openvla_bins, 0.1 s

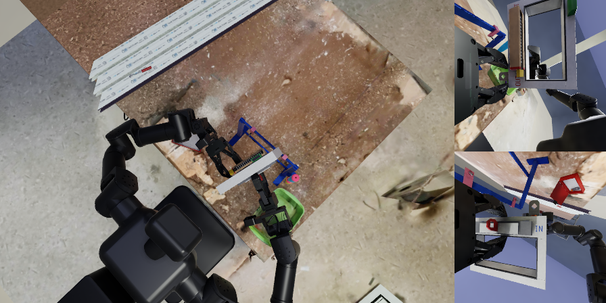R 105 65 1161, -40 -92 2, -29 10 -95, 54. L 39 94 1224, 58 81 8, -79 53 31, 43. Camera 1492, 0 -18 -98

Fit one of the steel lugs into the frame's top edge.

128 128 128 128 128 128 33 128 128 128 128 128 128 117
